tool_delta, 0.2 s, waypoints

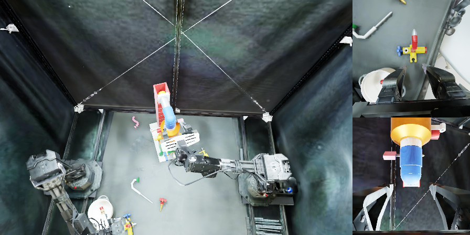R 21 825 370, -26 48 84, -96 0 -29, 61. L -233 1157 -19, 40 91 12, 32 -1 -95, 43. Camera 1226, 4 90 44, 100 -4 0

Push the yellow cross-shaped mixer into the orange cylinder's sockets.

R500500500500500500501 L487498513501509503500
